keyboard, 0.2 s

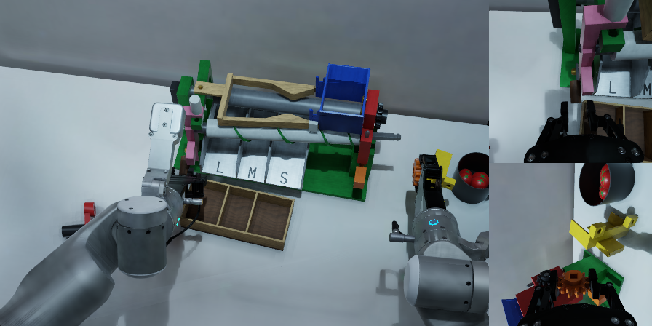R 259 908 489, 12 54 83, -3 84 -54, 38. L -98 967 522, 9 70 71, 100 -5 -8, 23. Camera 1043, 0 87 49, 100 0 0

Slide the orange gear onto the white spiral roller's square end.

R> d4 r2 w21 i6 l1 x38
